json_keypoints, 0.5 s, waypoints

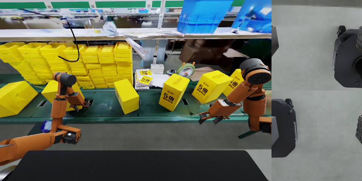R 301 -407 405, 1 -3 -100, 0 -100 3, 73. L 449 408 303, 0 1 -100, 4 -100 -1, 73. Base. Camera 54 0 914, 71 1 -71, 0 -100 -1
{"right": {"points": [299.8, -403.5, 525.3, 301.4, -360.7, 404.1, 301.0, -453.2, 406.7]}, "left": {"points": [448.5, 407.2, 423.0, 451.0, 361.8, 302.6, 447.2, 454.3, 303.3]}, "base": [0.0, 0.0, 0.000]}

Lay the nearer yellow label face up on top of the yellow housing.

{"right": {"points": [299.6, -404.2, 511.4, 301.1, -361.2, 390.2, 300.4, -453.8, 392.7]}, "left": {"points": [448.3, 407.8, 410.4, 450.5, 362.7, 289.9, 446.8, 455.2, 290.9]}}
